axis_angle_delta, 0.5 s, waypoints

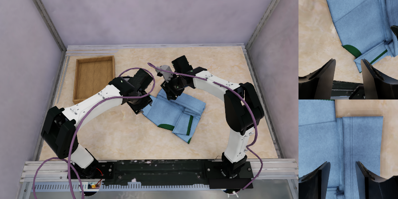R 358 -66 78, 26 49 -83, 84 -55 -6, 40. L 253 59 143, 38 -13 -92, 53 -78 33, 40. Camera -181 21 949, 50 2 -86, 0 -100 -2

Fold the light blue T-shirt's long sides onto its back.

right position: 0.8 0.5 0.9; rotation: 0.72 -0.61 0.34 2.5; gripper: 4.0
left position: 0.2 -1.6 -4.9; rotation: 0.52 0.38 0.77 13.6; gripper: 4.0
